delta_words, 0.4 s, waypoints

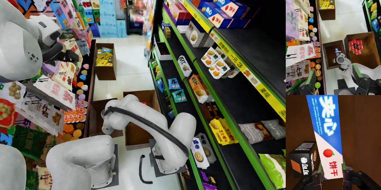R -251 1243 416, 1 100 1, 97 -2 24, 42. L -323 371 402, -7 87 48, 99 0 15, 88. Camera 259, 6 83 56, 100 -7 0

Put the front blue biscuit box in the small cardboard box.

R right 13 down 67 near 8 cw 1 tipleft 1 close 40 L right 0
